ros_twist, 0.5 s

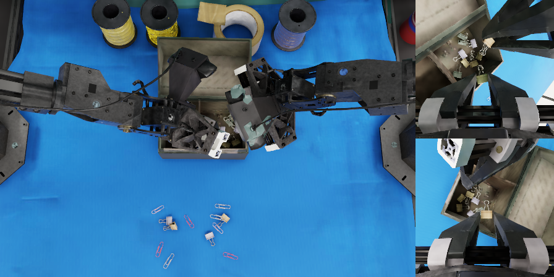R 40 -57 125, 3 54 -84, 87 41 29, 15. L 3 -14 112, 3 -62 -78, -51 -69 52, 16. Camera -159 11 781, 23 -2 -97, 1 -100 2

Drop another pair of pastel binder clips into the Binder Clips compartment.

right_twist: {linear: {x: -0.049, y: 0.001, z: 0.021}, angular: {x: -0.06, y: 0.08, z: 0.06}}
right_gripper: {position: 0.030}
left_twist: {linear: {x: -0.044, y: 0.025, z: 0.023}, angular: {x: 0.18, y: 0.09, z: 0.11}}
left_gripper: {position: 0.028}
